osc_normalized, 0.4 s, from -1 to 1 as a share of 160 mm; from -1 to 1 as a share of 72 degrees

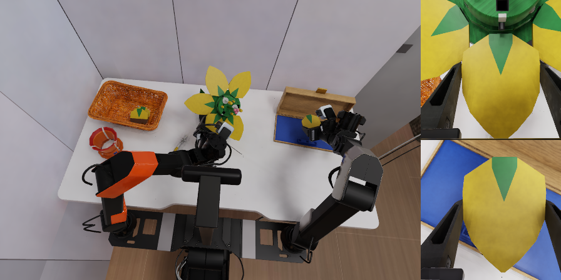R 413 -386 86, 72 19 -66, 32 -94 8, 74. L 329 10 177, 95 -8 -30, -24 -81 -53, 73. Camera -106 -4 889, 46 2 -89, 8 -100 1

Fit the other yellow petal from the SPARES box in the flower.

[-0.061, 0.615, 0.271, -0.074, -0.136, 0.380, -0.24, -0.095, 0.016, 0.029, 0.003, 0.000, 0.001, -0.84]
